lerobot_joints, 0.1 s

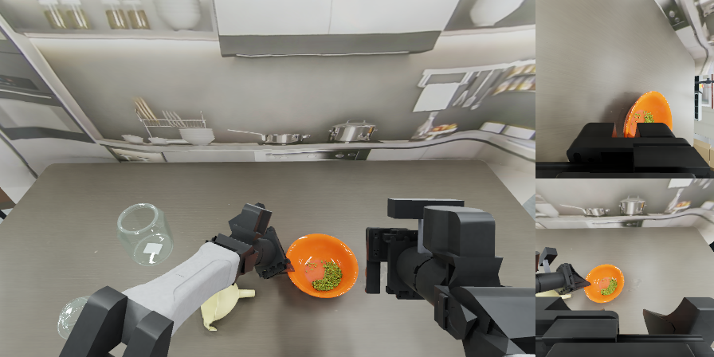R joints -1 73 71 -41 1 0, 338 -230 222, 73 -2 -68, -3 -100 0, 74. L joints -25 124 90 -16 16 -46, 444 -70 49, 44 -50 -75, 12 -79 60, 5. Camera 94 -16 694, 72 0 -69, -1 -100 0
{"right_j1.pos": -1.1, "right_j2.pos": 73.1, "right_j3.pos": 71.1, "right_j4.pos": -41.0, "right_j5.pos": 0.6, "right_j6.pos": 0.3, "right_grip.pos": 100, "left_j1.pos": -25.1, "left_j2.pos": 124.4, "left_j3.pos": 89.8, "left_j4.pos": -16.2, "left_j5.pos": 15.6, "left_j6.pos": -46.3, "left_grip.pos": 7}

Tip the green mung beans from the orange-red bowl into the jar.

{"right_j1.pos": -1.1, "right_j2.pos": 73.1, "right_j3.pos": 71.1, "right_j4.pos": -41.0, "right_j5.pos": 0.6, "right_j6.pos": 0.3, "right_grip.pos": 100, "left_j1.pos": -20.6, "left_j2.pos": 117.0, "left_j3.pos": 89.2, "left_j4.pos": -19.2, "left_j5.pos": 17.4, "left_j6.pos": -43.7, "left_grip.pos": 0}
